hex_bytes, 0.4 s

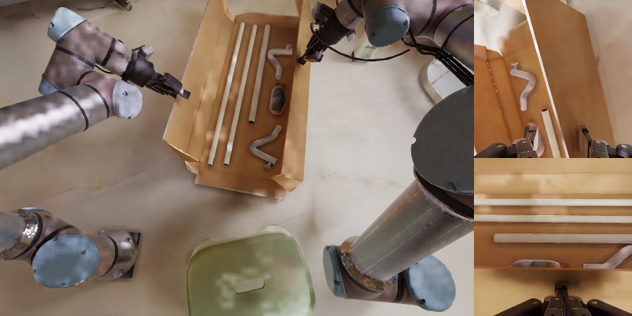R 221 567 578, -41 91 7, 18 1 98, 0. L -186 544 417, 65 76 -2, -69 61 39, 50. Camera 756, -2 94 35, 100 2 0

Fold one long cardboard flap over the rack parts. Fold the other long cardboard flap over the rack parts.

8C97FC8E2800800800FFF7DA7008AA7677BE8636E4
